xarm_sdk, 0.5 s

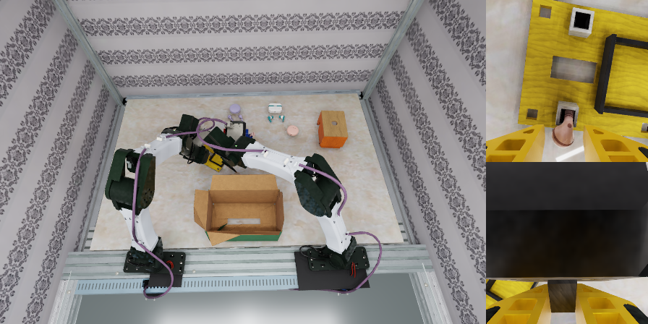R 386 31 127, 69 -5 -72, -5 -100 2, 15. L 395 175 42, 29 -19 -94, -40 -91 7, 27. Camera -151 2 956, 49 0 -87, -2 -100 -1
right.set_servo_cartesian([385.9, 30.8, 127.2, 178.7, -43.9, -2.1])
right.set_gripper_position(137)
left.set_servo_cartesian([395.1, 174.6, 41.9, 176.0, -19.8, -22.5])
left.set_gripper_position(242)

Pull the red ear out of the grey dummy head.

right.set_servo_cartesian([385.9, 30.7, 127.0, 178.8, -43.9, -2.1])
right.set_gripper_position(0)
left.set_servo_cartesian([409.6, 157.6, 125.5, 171.9, -25.6, -44.6])
left.set_gripper_position(331)
